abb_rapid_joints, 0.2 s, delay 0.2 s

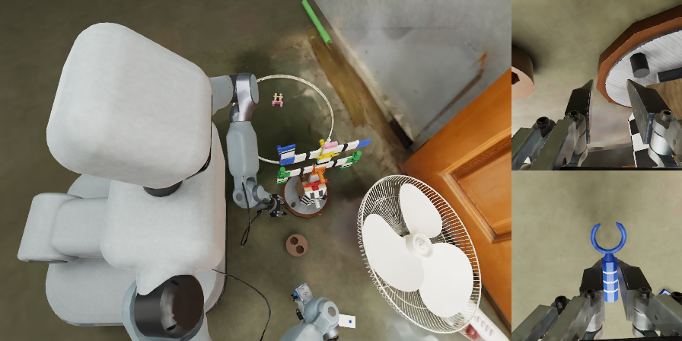R joints 146 -42 142 87 -33 -11 -61, 343 -260 67, 0 1 -100, 88 47 0, 13. L joints 37 -50 68 -103 102 6 66, 298 117 83, 55 0 -84, 8 99 6, 29. Camera 159 -190 1290, 1 38 -93, 100 -3 0
T_ROB_R: MoveAbsJ [145.6,-42.1,141.7,87.0,-32.8,-11.5,-61.0], vmax, fine, tool0;
T_ROB_R: g_MoveTo 12.9;
T_ROB_L: MoveAbsJ [36.6,-49.6,68.2,-103.3,101.9,6.1,65.7], vmax, fine, tool0;
T_ROB_L: g_MoveTo 28.9;

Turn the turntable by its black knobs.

T_ROB_R: g_MoveTo 0.0;
T_ROB_L: MoveAbsJ [45.9,-49.4,55.9,-102.0,103.5,11.2,67.2], vmax, fine, tool0;
T_ROB_L: g_MoveTo 30.5;
